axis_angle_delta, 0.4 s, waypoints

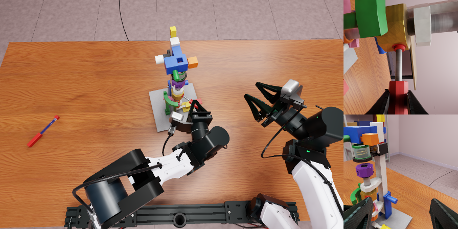R 325 -207 295, 73 69 0, 68 -73 -2, 52. L 350 -55 164, 98 8 -17, 18 -14 97, 16. Camera 58 35 795, 37 -1 -93, -2 -100 1

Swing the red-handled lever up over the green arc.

right position: 0.0 0.0 -0.1; rotation: -0.03 -0.37 -0.93 0.5
left position: -0.8 2.0 4.6; rotation: 0.48 0.31 -0.82 16.1; gripper: 0.0
